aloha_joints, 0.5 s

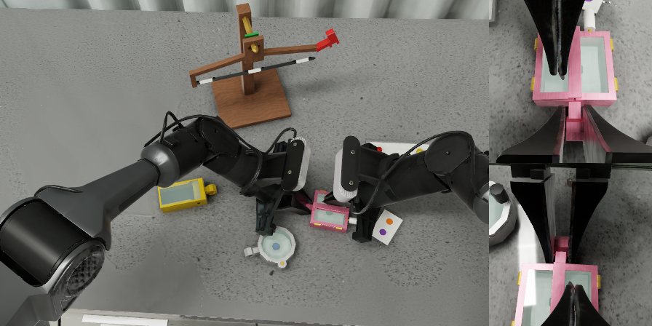R joints 10 95 -56 48 52 -99, 296 -104 36, 8 60 -80, 99 -13 0, 0. L joints -33 112 -77 -55 54 101, 293 -49 18, -11 -68 -73, -99 16 0, 12. Camera -1 -5 715, 46 7 -88, 6 -100 -4
[-0.581, 1.957, -1.341, -0.958, 0.937, 1.766, 0.12, 0.174, 1.662, -0.982, 0.844, 0.915, -1.729, 0.00]

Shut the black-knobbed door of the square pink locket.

[-0.575, 1.977, -1.357, -0.940, 0.932, 1.751, 0.00, 0.177, 1.671, -0.970, 0.849, 0.904, -1.742, 0.00]
